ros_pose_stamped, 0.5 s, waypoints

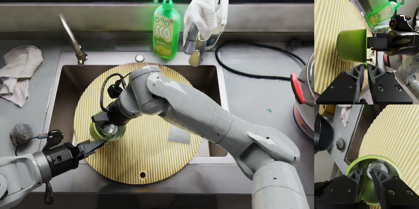R 330 134 260, -5 60 -80, 39 -73 -57, 18. L 271 124 281, 49 -73 -47, 1 -53 85, 3. Camera 98 -30 922, 42 0 -91, 0 -100 0
right_pose: {position: {x: 0.3302, y: 0.1342, z: 0.2596}, orientation: {x: -0.928, y: -0.195, z: -0.040, w: 0.314}}
right_gripper: {position: 0.0175}
left_pose: {position: {x: 0.2712, y: 0.1238, z: 0.2813}, orientation: {x: 0.847, y: 0.129, z: 0.219, w: 0.466}}
left_gripper: {position: 0.0033}

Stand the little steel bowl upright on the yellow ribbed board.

right_pose: {position: {x: 0.3286, y: 0.1454, z: 0.2447}, orientation: {x: -0.930, y: -0.191, z: -0.036, w: 0.312}}
right_gripper: {position: 0.0000}
left_pose: {position: {x: 0.2710, y: 0.1235, z: 0.2814}, orientation: {x: 0.848, y: 0.127, z: 0.218, w: 0.466}}
left_gripper: {position: 0.0000}
